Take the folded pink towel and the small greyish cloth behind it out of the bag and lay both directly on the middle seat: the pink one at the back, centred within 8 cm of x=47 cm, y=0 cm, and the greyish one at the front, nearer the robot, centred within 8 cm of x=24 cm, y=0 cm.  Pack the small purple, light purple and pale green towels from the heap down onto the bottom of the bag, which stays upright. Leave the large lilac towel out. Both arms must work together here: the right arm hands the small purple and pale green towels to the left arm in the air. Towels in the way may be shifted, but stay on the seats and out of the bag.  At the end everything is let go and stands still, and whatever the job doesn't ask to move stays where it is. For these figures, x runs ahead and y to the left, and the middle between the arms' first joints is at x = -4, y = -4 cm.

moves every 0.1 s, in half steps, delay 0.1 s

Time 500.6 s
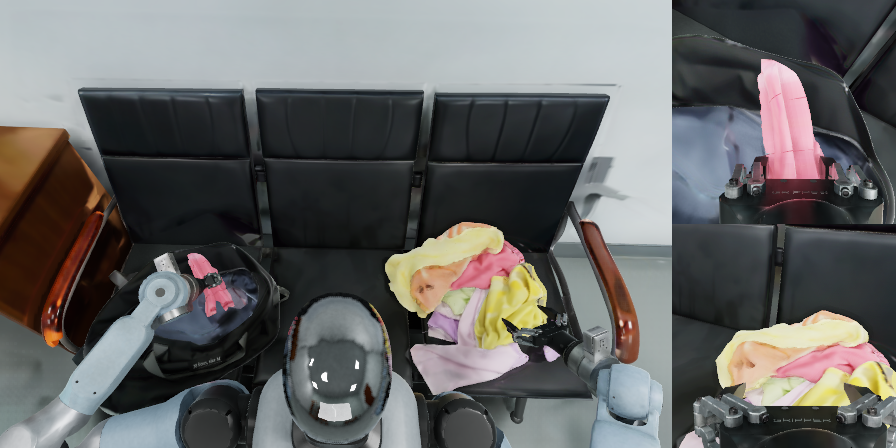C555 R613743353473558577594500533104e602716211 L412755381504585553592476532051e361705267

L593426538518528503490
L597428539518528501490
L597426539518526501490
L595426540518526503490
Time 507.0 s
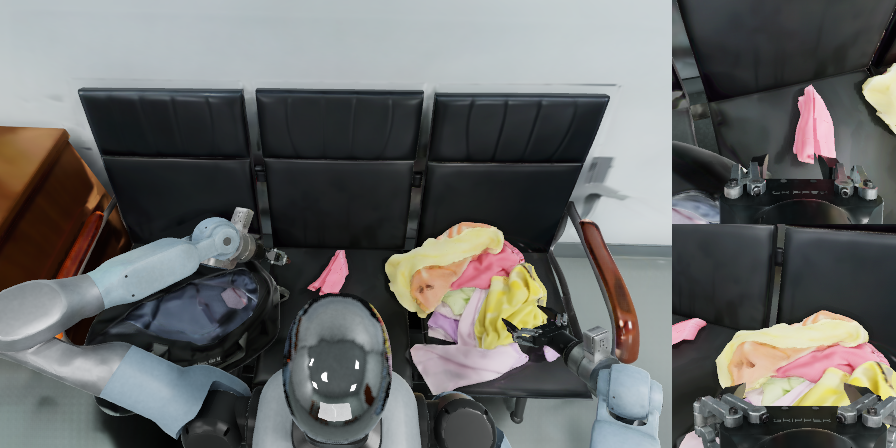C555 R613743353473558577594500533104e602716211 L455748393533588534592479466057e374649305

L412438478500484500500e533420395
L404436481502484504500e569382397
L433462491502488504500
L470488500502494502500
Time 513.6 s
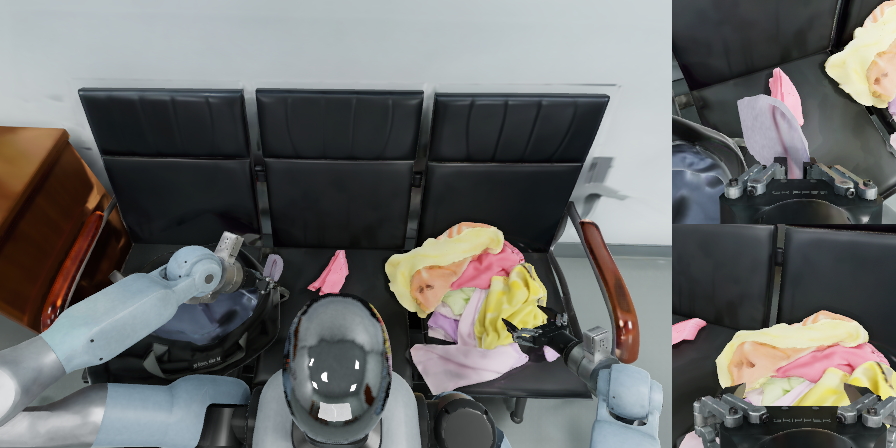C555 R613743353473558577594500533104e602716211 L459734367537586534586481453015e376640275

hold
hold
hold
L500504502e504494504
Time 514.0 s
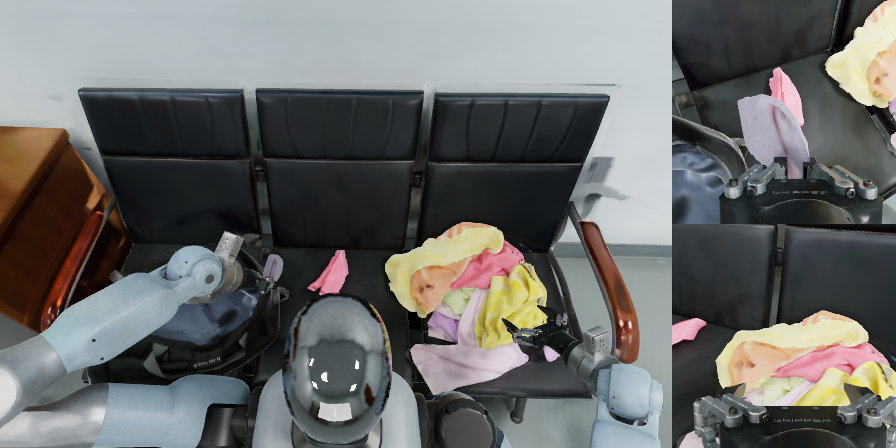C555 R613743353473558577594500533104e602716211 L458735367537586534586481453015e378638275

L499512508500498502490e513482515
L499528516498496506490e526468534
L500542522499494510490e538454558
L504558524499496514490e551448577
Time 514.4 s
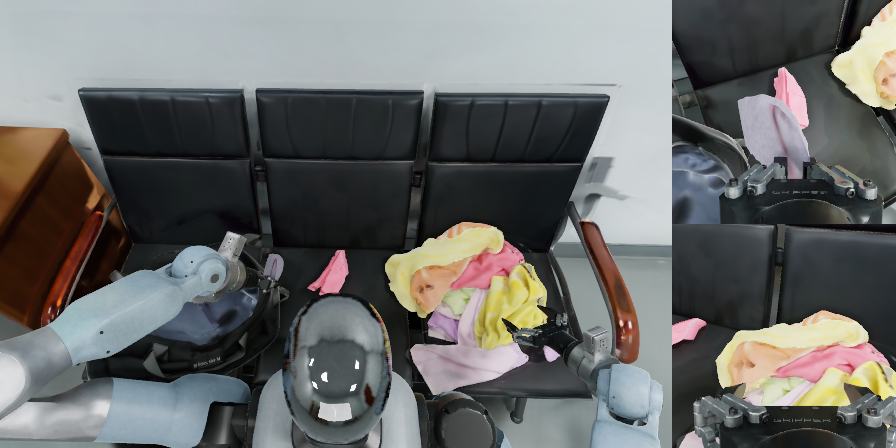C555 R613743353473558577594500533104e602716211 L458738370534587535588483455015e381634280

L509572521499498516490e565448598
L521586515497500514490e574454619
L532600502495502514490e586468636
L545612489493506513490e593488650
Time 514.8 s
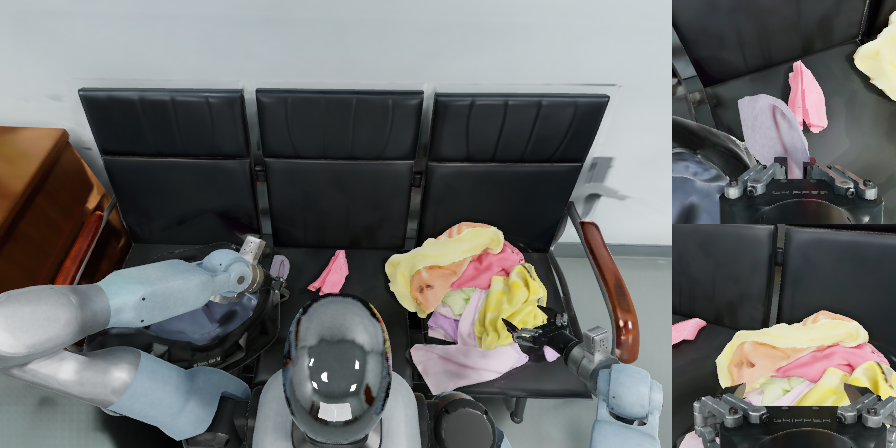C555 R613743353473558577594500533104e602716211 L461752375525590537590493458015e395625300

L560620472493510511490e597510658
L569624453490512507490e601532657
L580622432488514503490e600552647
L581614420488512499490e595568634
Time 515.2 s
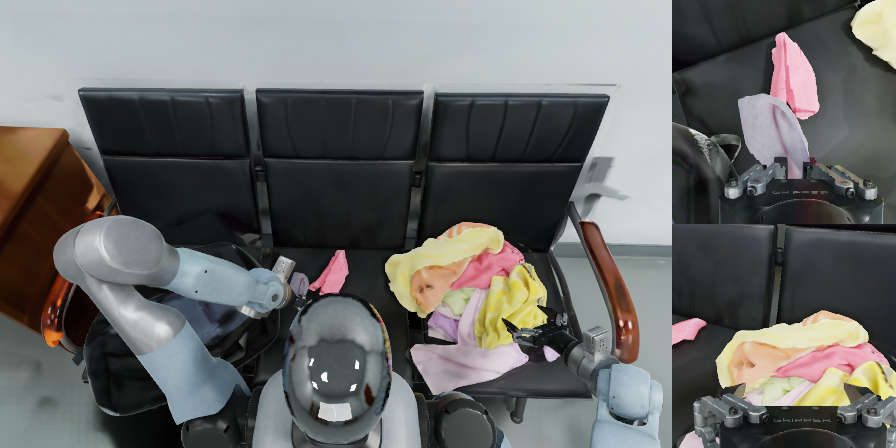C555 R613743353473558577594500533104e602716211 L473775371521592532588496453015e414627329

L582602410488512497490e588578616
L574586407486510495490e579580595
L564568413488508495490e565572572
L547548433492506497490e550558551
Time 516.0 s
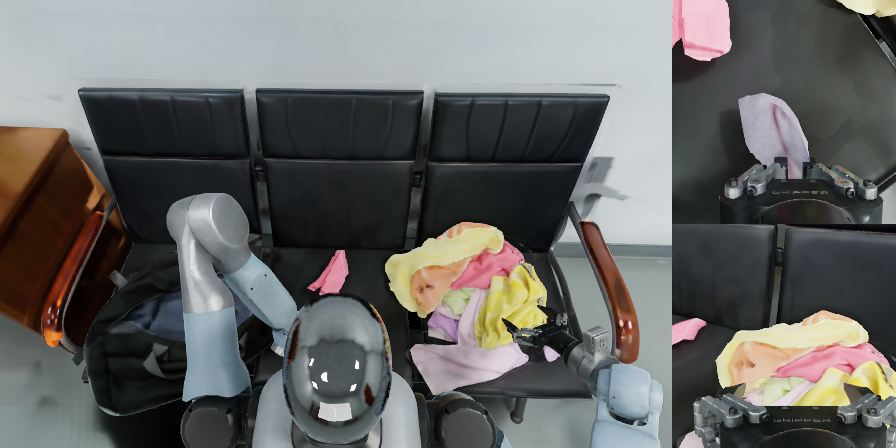C555 R613743353473558577594500533104e602716212 L494798348528594521583487446015e436648356

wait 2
R494506506498496500500e508500505
R477522520496488498500e530498522
R452546537492476495500e555496546
R431566549485464491500e577492573
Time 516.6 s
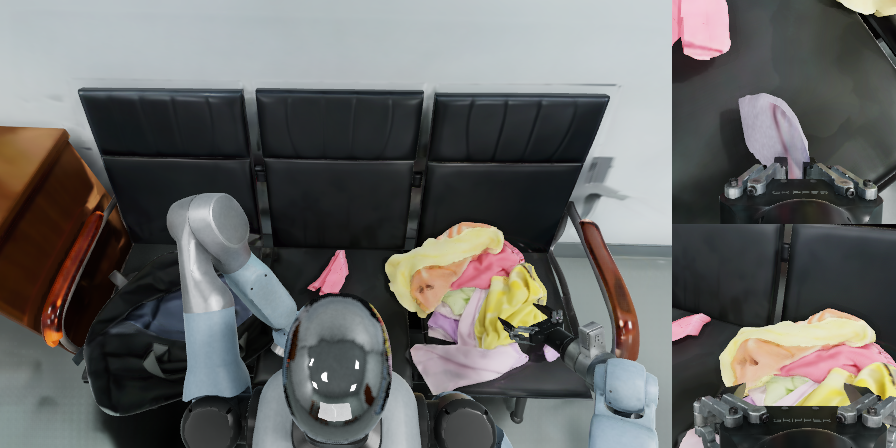C555 R608748357468561573591499541104e608715218 L494798348528594520583487446015e436648356

R416582554481456489500e593484596
R411592548479452483500e594474612
R416602532476448478500e587464622
R427602517476448474500e577456629
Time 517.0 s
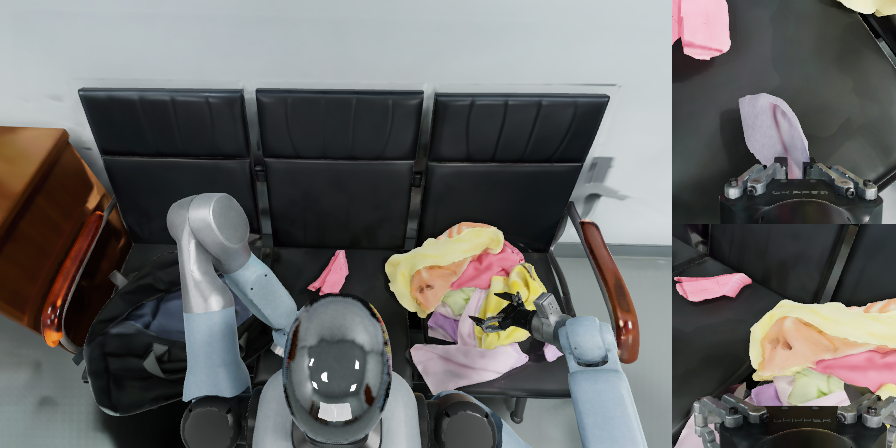C555 R591766366456575549572497569104e625710238 L494798348528594520583487446015e436648356

R448600504476452470500e561450628
R470588494478456469500e546446619
R489572491482462471500e531448602
R503552490486472477500e519458579
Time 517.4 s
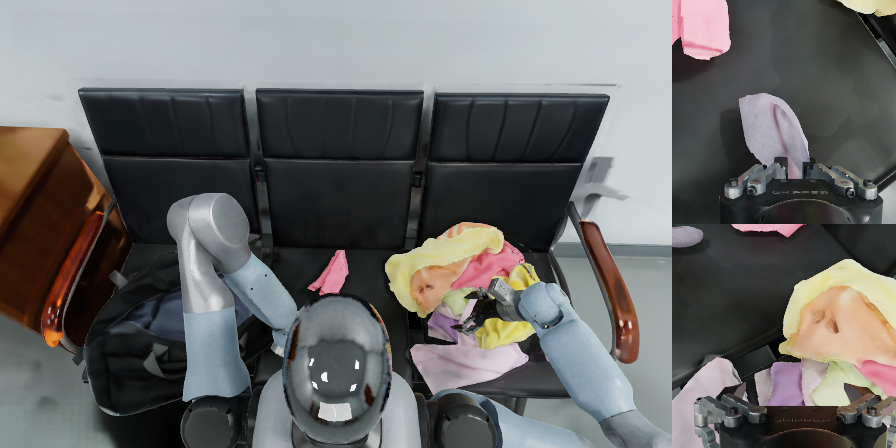C555 R584784366462590524546496589104e636701260 L494798348528594520583487446015e436648356

R505530492491484487500e509474547
R504514496496494494500e503490520
R502506496
hold
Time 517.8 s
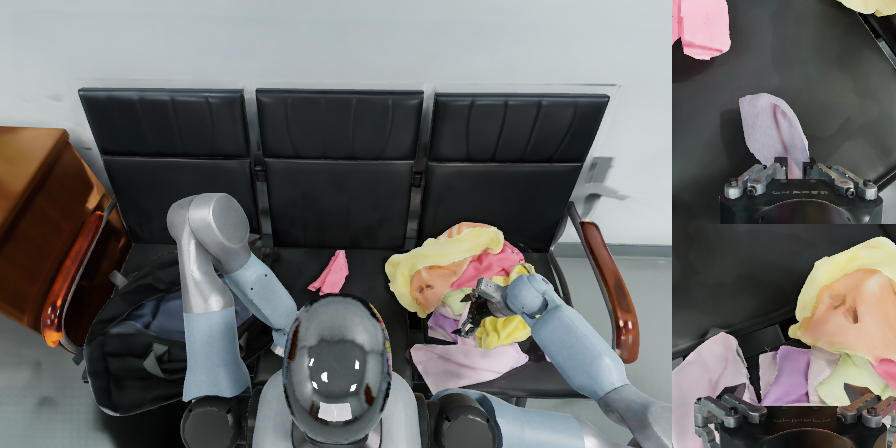C555 R584788365466592517540497592104e637697268 L494798348528594520583487446014e436648356

hold
hold
hold
R486528503500500500460 L500510500
R472554506500502500460 L500518500
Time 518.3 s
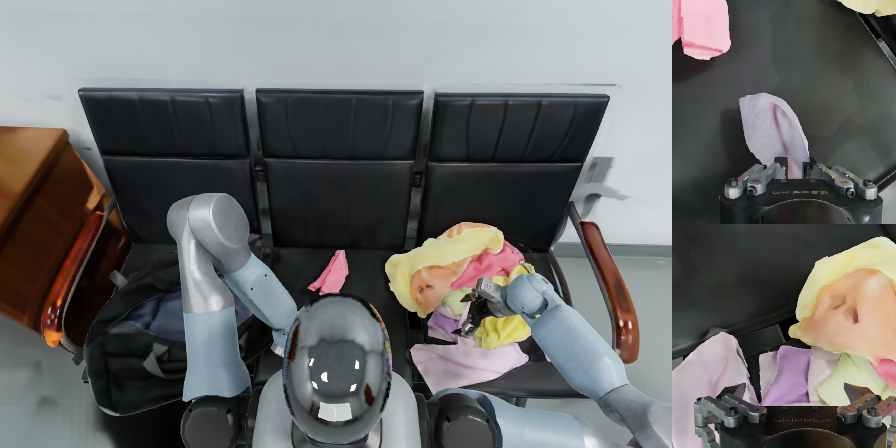C555 R584789366466592519540496592095e638695270 L494798348528594521583487446014e435649357

R478546498496500500463 L500518498e463542519
R480548497496500498483 L500518500e449550520
R476558508500502500494 L504522498
R482550495 L502518498
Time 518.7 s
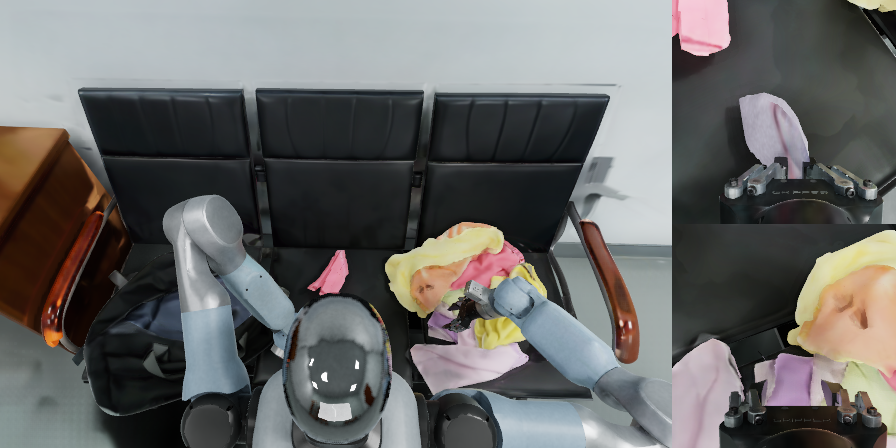C555 R578799368466592518541497591059e638690279 L494802348528594520583487446014e430656360

R488552499 L500518500e465544512
R481560509 L500522500e457554513
R486550501 L502518498
R498524494498500498460 L502506498498498500540
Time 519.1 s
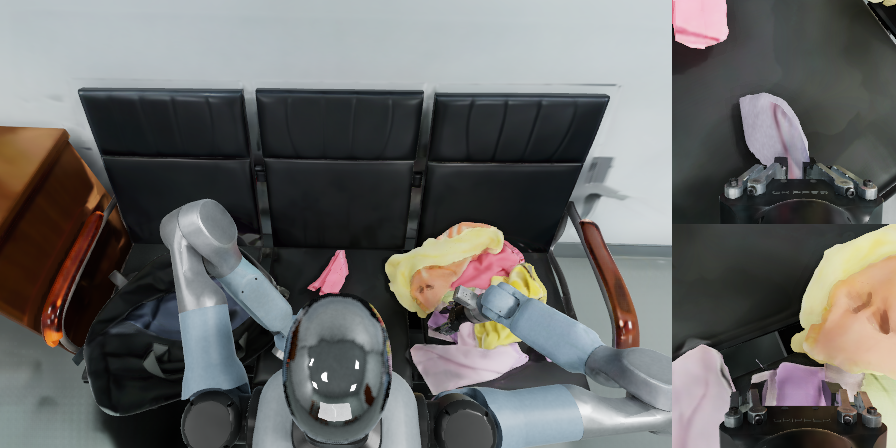C555 R575809369466592518541497591059e637686289 L494806348528594520583487446014e426662361

R502506496498500498460 L500500500500498500540
R504504498500500498460 L502500500500498500536e470522500
R502502496498500500463 L500500500500500500516e466524498
R502502496498502500463 L502500496498498500505
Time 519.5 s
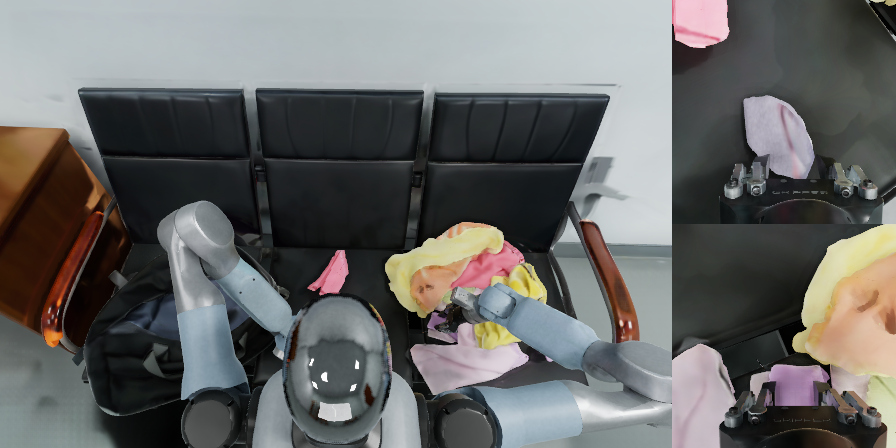C555 R575809369467593518540497591038e637686291 L494806348528594520583487446055e424664362

R502502496500502500463
R502502496
R502502496 Le474516498
R484458495 L498462500500502498500e456484479
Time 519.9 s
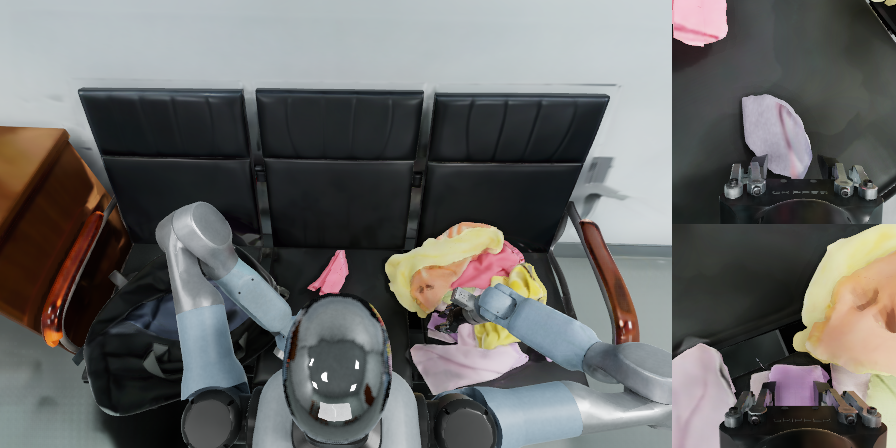C555 R575809369467593518541497591038e637687289 L494805348527594521583488446056e421663360

R468416494 L498426500502502496500
R450386505 L503414510511512487500
R453380511 L503424510515520479500
R449384514 L491438511515520479540
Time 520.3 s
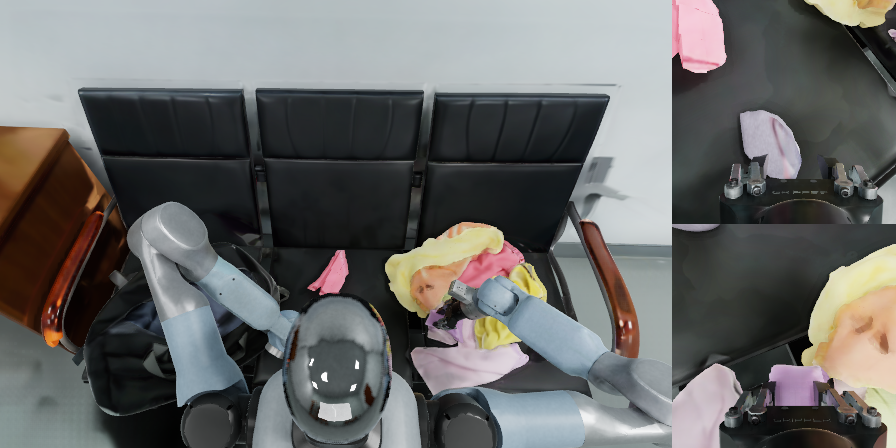C555 R569792366468593516542499591038e638687283 L495791349538590523577483439056e410656352

R445388516504498504490 L489442515517520479540
R437406514507492518490 L488440523517520479537
R437422514510488529490 L486438529515518479518
R431436513508490536490 L485438537517518479508
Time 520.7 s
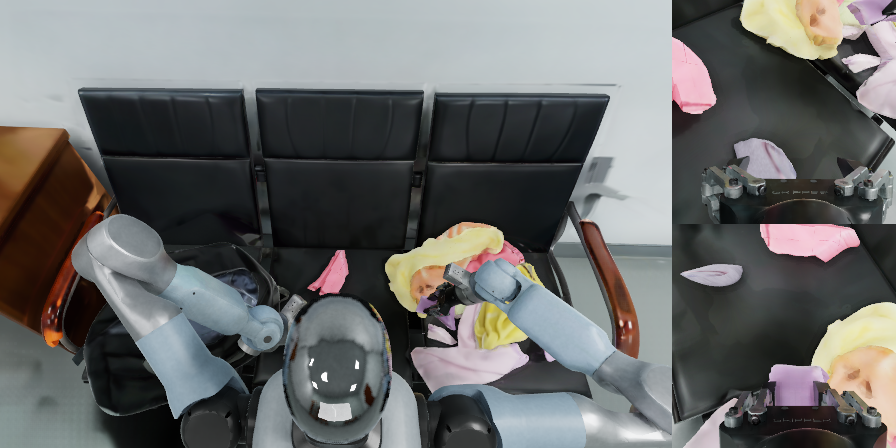C555 R556773368456588517537501593038e638686282 L494778352556579524562478425102e394650337

R429436519510490535490 L483442541517518479500
R427438519510490535490 L481444543517516479500
R427440515508490534490 L481444545517516479500
R429442515508490534490 L483442545517516479500
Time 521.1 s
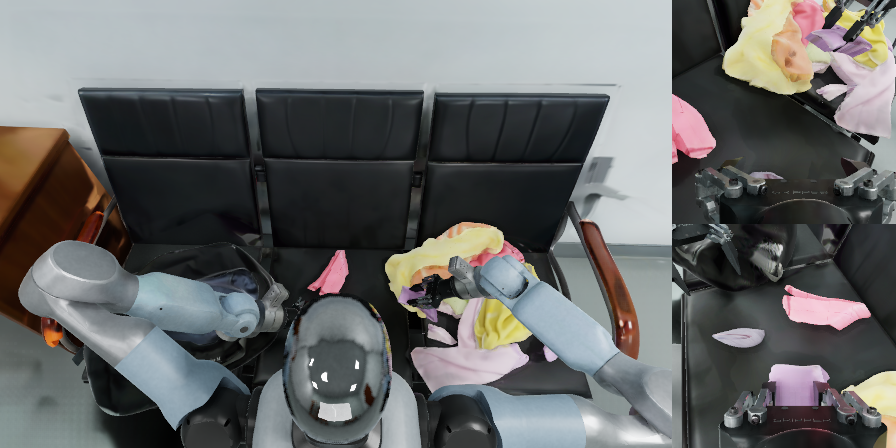C555 R541760371434573518530504595038e638686282 L493766357572566521546477414103e383648323

R427442517508490536490 L483442547517516479500
R429444517508490536490 L485442547517516479500e476510466
R429444515508490534490 L483444547519516479500e480514477
R429442513508490534490 L483444545519518479500
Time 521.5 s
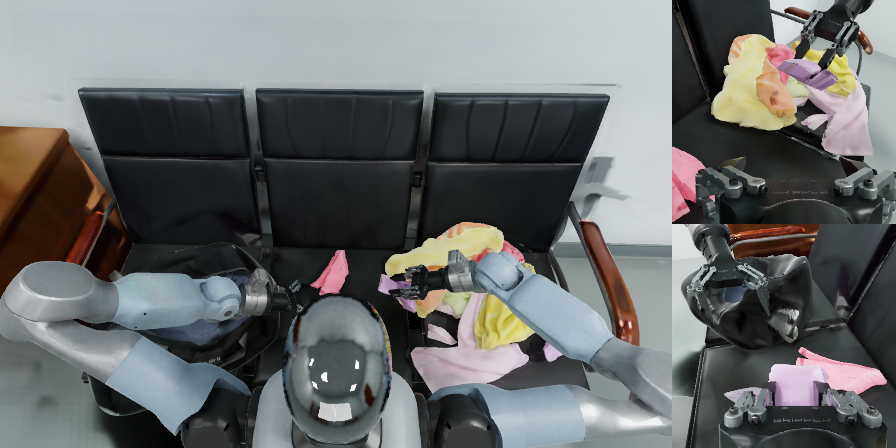C555 R525748374416552516521505598038e636681290 L491754364585550517530481406103e377650315

R427442513508488534490 L483446545517516479500
R427444515508488534490 L485444547517516479500
R427444515506490534490 L487446543517518479500
R427444513506490536490 L487446545517518479500
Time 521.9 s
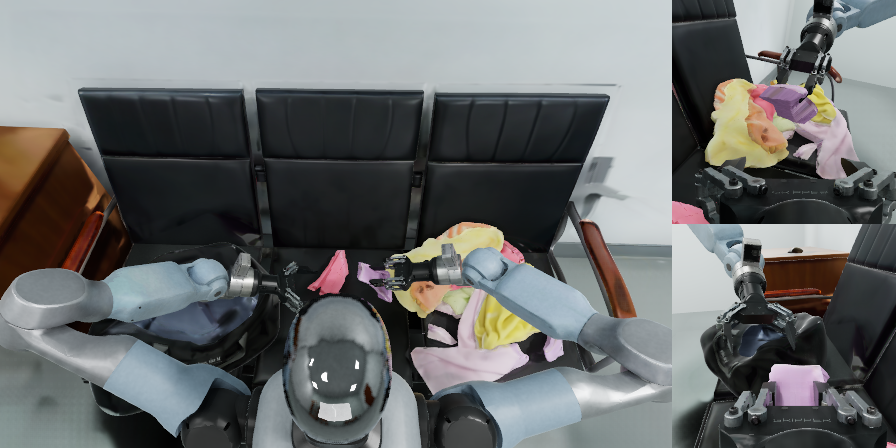C555 R510735376405528510512504599038e633677303 L489742370594534508513488402103e374655314

R427444513508490536490 L487446545517516479500
R427444513508490534490 L485446545517516479500
R425442513506490536490 L487446543515518479500
R455466509504494522490 L490472533509508487500
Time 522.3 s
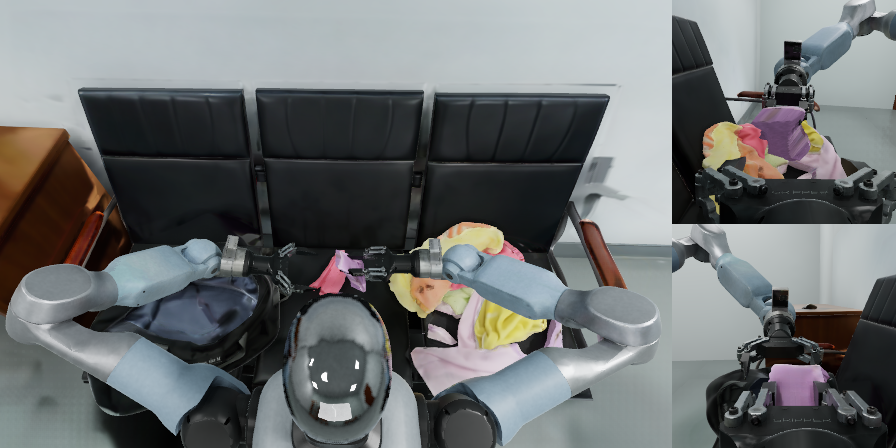C555 R495723378400502504504500600038e628677317 L487729377598518497497498400103e374659318

R486494503 L495496520e492520503
R502496504 L498504506e490514495
R500494502 L498500506
L498500506
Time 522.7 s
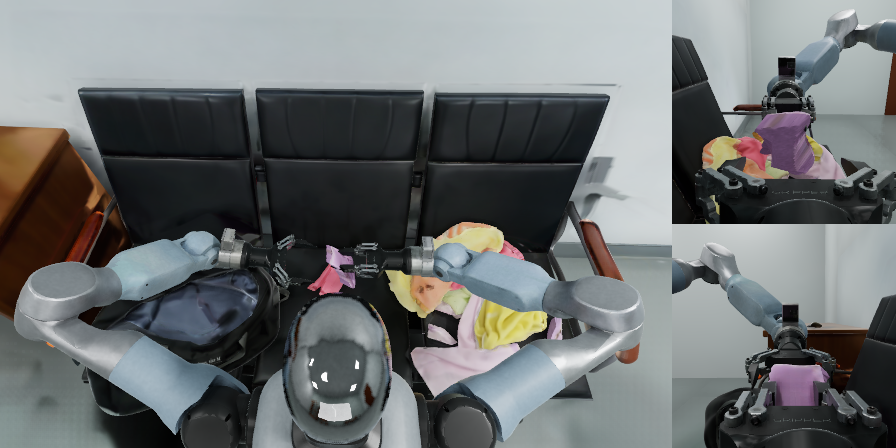C555 R493722379400500503503500600038e626678321 L487729379598517496496500400103e373662320

L498502506
L498502504
hold
hold
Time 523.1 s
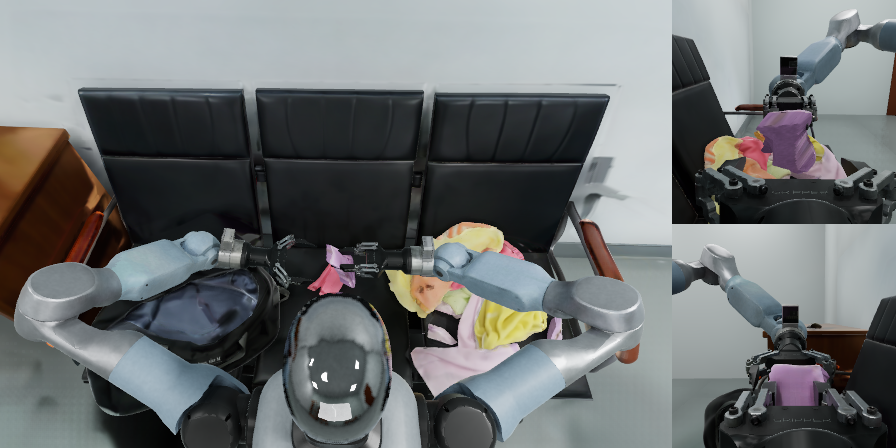C555 R493722379400500503503500600038e626678321 L486729379599517497497500400103e374662321

L522504502e511494515
L570512501e533486548
L610518490e553484573
L599516481e548490563
L549510483e524498530
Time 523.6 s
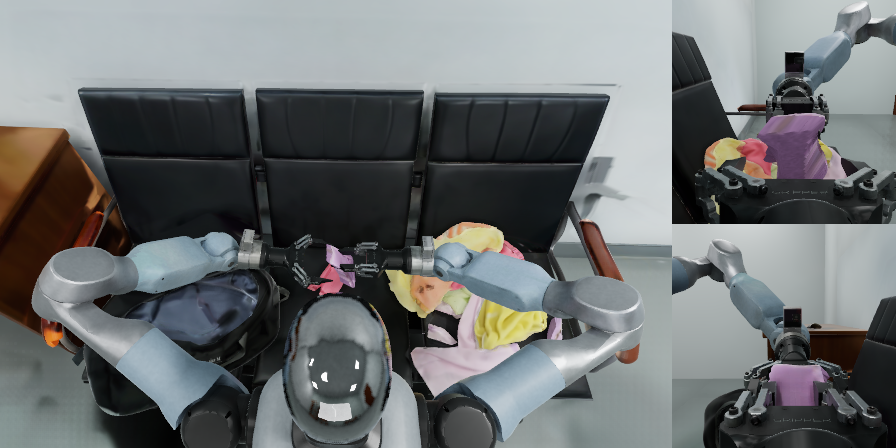C555 R493722379400500503503500600038e626678321 L500731380599517498498500400103e379660328

L512502493
hold
hold
hold
L500500498500502500460
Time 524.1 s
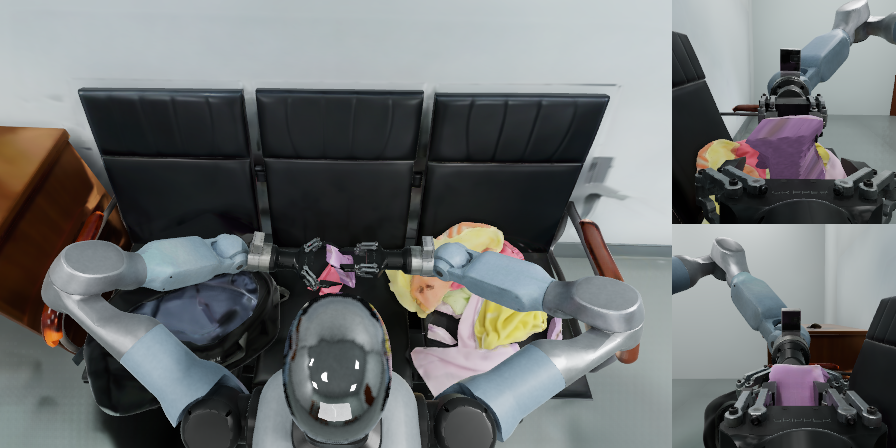C555 R493722379400500503503500600038e626678321 L504732379599517497497500400103e382660332

L500498498500502500460
L500498500500500500460e488514495
L502498500500500500460e488514495
L500498500500500500460
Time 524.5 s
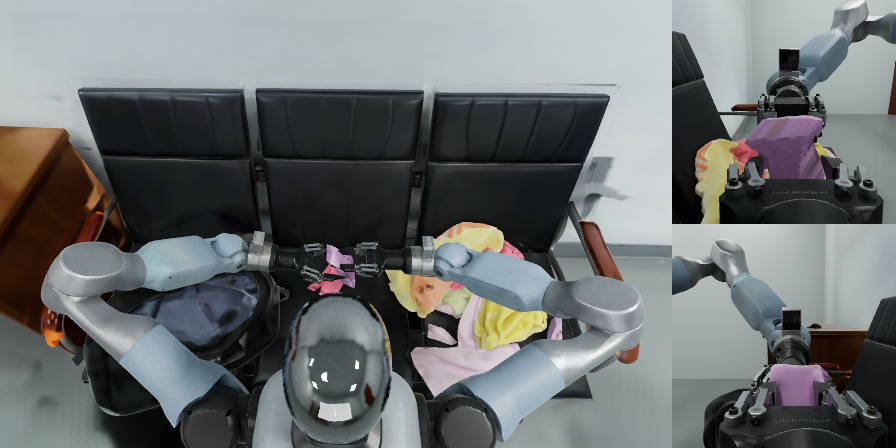C555 R493722379400500503503500600038e626678321 L504732379598517497497500400057e381661331

L500500500500500500460
R498500496 L500500502500500500460
R498500496 L500500502500500500460
R498500496 L500500502500500500460
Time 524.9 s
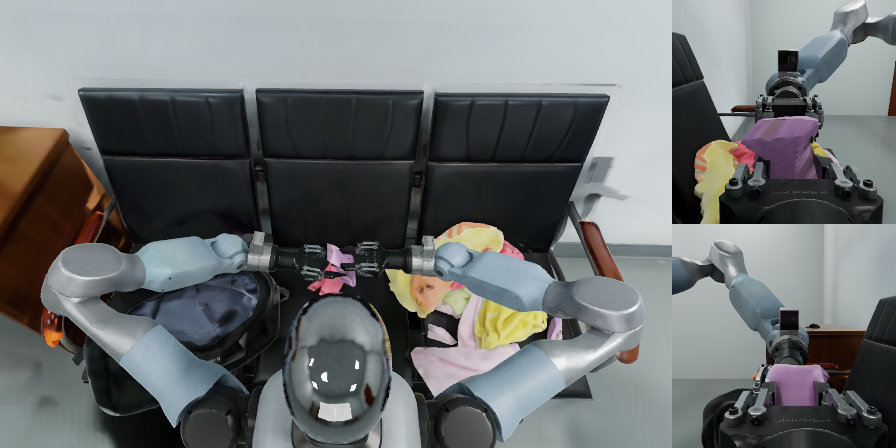C555 R493722379400500504504500600038e626678321 L504732378599517496496500400046e381661331

R498500496
R498500496
R498500496500498500528
R498498496500498500529
R498500496500500500525
R500500502500502498509
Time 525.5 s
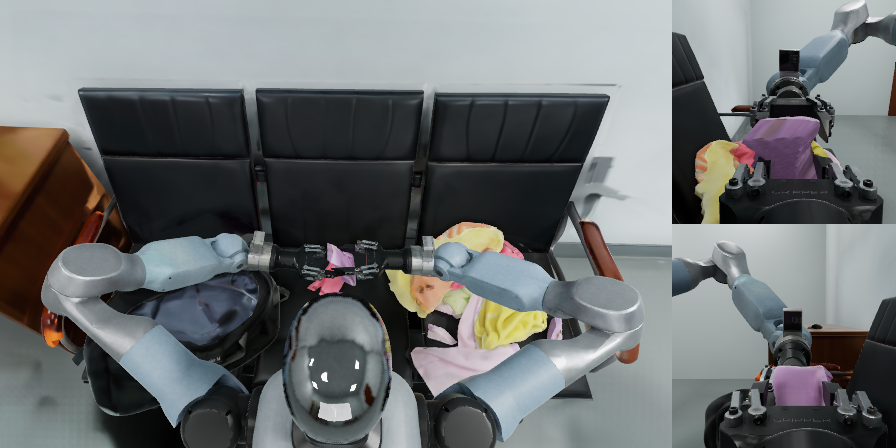C555 R493722378400499503503500600064e626678321 L504732379599517497497500400045e381662331

hold
R504500504
R502502502
hold
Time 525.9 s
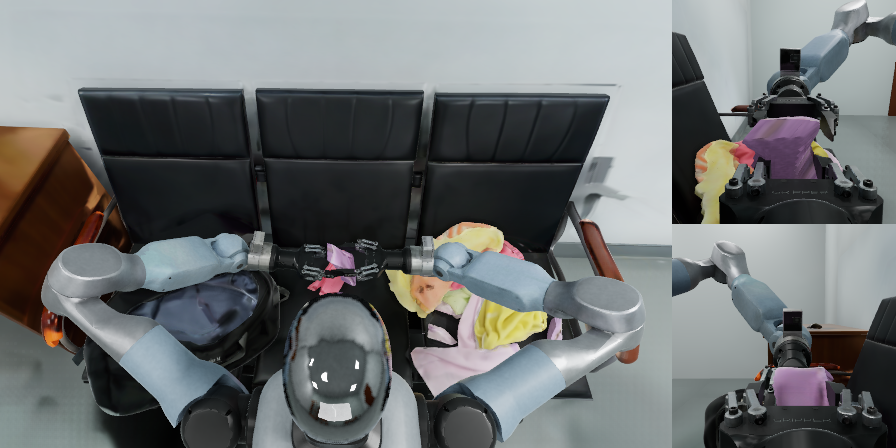C555 R493721379400500503503500600065e626678321 L504732379599517497497500400045e380661329

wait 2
L460478495499496514490
L421454491498490526490
L405428494502488528490
L407428490502488530490
L405430492502488530490
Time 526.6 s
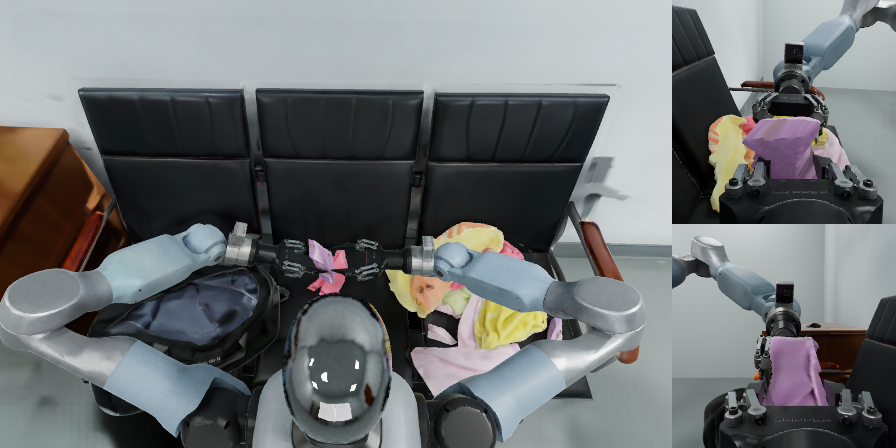C555 R493722379400500503503500600065e626678321 L486723377593538503505497400045e372655308

L405428492502488528490
L405430492502488528490
L403430495502488530490
L402432497500488530490
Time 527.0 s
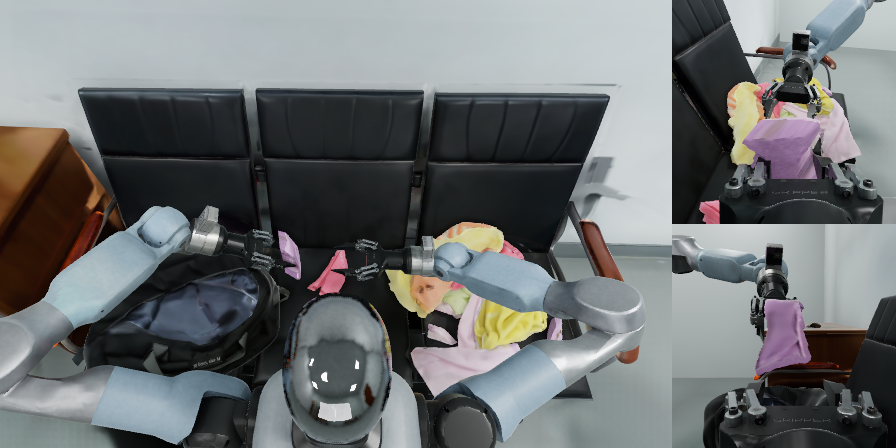C555 R493722379400500503503500600065e626678321 L467711374582556509513497401045e370651287

L400432499500486532490
L438458502503490518490
L480480505504496506490
hold
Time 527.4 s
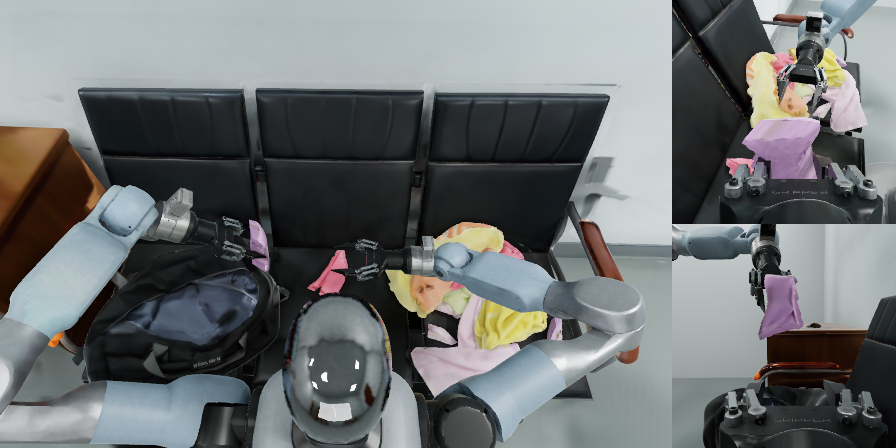C555 R493722379400500503503500600065e626678321 L454702374573567514519500402045e373645278

hold
L492506505500498500490e500500502
L475526522498490498490e500500504
L449558544496480498490e499502508
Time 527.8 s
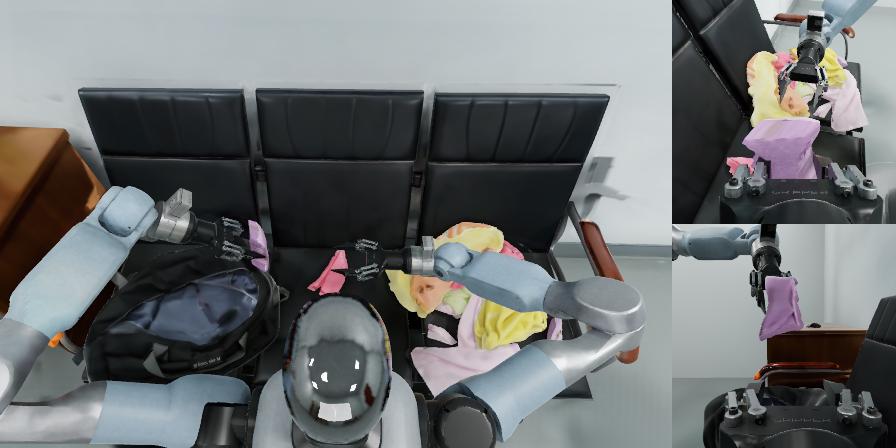C555 R493722379400500503503500600065e626678321 L454703375573567515520500402045e373645278

L420588560494470498490e499502512
L394618561490462499490e497504514
L369644553488456501490e497506516
L346664537488452505490e495506516
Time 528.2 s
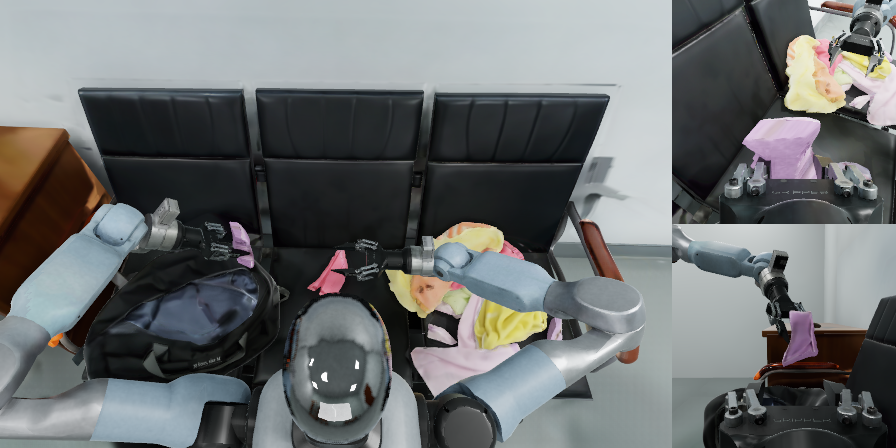C555 R493722379400500503503500600065e626678321 L433726389567568531545496411045e372645280

L328676512487450509490e497506516
L318678482485450511490e497506516
L316672455483452515490e497506516
L323658432483456517490e497506514
